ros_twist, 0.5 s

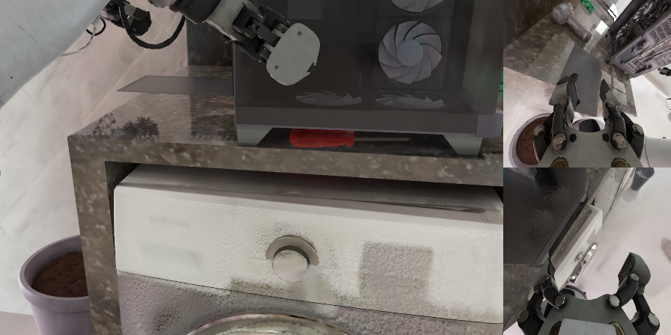R 460 -243 157, 80 12 -59, 14 -99 -1, 121. L 309 459 138, 87 -39 -30, -16 -81 56, 36. Camera 293 -827 260, 19 91 -36, 98 -21 0

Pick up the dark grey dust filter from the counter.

right_twist: {linear: {x: 0.000, y: 0.000, z: 0.000}, angular: {x: 0.00, y: 0.00, z: 0.00}}
right_gripper: {position: 0.121}
left_twist: {linear: {x: -0.074, y: 0.034, z: -0.073}, angular: {x: -0.94, y: -0.04, z: 0.40}}
left_gripper: {position: 0.035}
